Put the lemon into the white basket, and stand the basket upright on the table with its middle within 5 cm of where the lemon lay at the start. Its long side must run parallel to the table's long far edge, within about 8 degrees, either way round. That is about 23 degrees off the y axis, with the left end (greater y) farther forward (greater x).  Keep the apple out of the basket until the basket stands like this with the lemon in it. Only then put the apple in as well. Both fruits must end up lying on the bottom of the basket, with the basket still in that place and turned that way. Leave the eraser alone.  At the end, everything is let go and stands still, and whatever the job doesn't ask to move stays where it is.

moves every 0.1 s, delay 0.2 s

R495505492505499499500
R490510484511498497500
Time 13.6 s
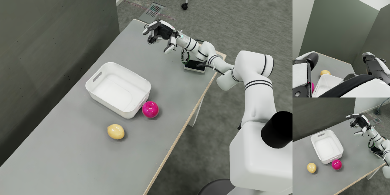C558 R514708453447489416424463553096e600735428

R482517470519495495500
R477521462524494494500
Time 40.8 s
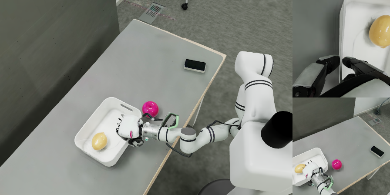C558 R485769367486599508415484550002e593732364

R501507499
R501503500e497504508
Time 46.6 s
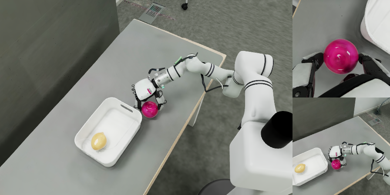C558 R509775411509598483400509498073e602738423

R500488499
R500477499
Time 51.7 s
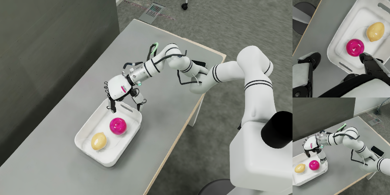C558 R484738389509598483400509498085e561725419

hold
hold
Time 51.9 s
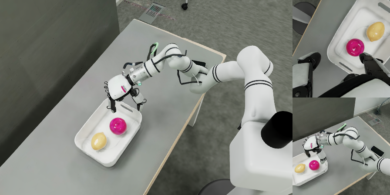C558 R484738390509598483400509498085e561725419

hold
hold
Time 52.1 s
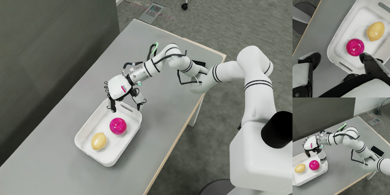C558 R484738390509598483400509498085e561725419

hold
hold
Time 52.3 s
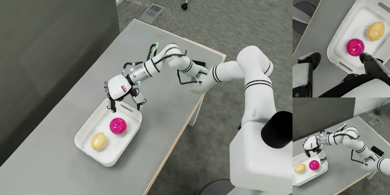C558 R484738390509598483400509498085e561725419

hold
hold
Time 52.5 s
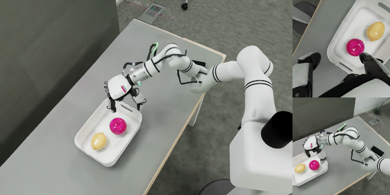C558 R484738390509598483400509498085e561725419

hold
hold
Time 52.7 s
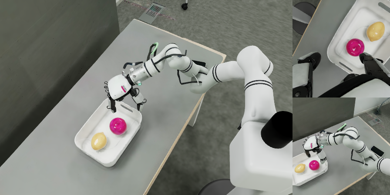C558 R484738390509598483400509498085e561725419

done
